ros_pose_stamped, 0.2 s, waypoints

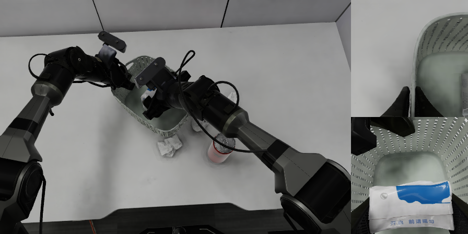R 398 46 163, 39 43 -81, 74 -68 -1, 60. L 465 126 131, 26 -40 -88, -63 -76 16, 4. Camera 99 6 858, 32 -1 -95, -4 -100 0
right_pose: {position: {x: 0.3975, y: 0.0461, z: 0.1628}, orientation: {x: -0.872, y: -0.381, z: -0.279, w: 0.127}}
right_gripper: {position: 0.0599}
left_pose: {position: {x: 0.4647, y: 0.1264, z: 0.1308}, orientation: {x: 0.919, y: -0.308, z: 0.194, w: 0.152}}
left_gripper: {position: 0.0035}

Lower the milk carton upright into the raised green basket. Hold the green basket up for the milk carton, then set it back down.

right_pose: {position: {x: 0.3963, y: 0.0460, z: 0.1607}, orientation: {x: -0.874, y: -0.384, z: -0.272, w: 0.124}}
right_gripper: {position: 0.0539}
left_pose: {position: {x: 0.4646, y: 0.1267, z: 0.1317}, orientation: {x: 0.919, y: -0.304, z: 0.198, w: 0.155}}
left_gripper: {position: 0.0000}
